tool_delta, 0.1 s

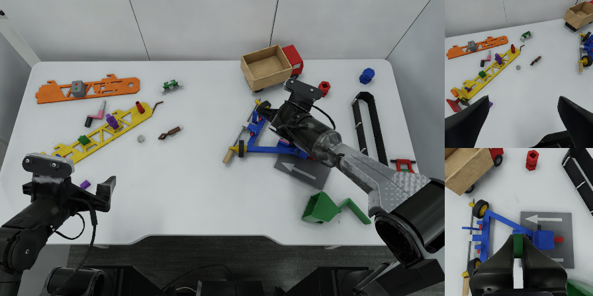R 161 699 373, 22 87 45, 90 0 -43, 6. L -273 589 196, 11 71 69, 98 3 -20, 90. Camera 847, -2 92 40, 100 2 0

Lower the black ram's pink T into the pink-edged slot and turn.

R500499500508500487494 L500500500500500500500
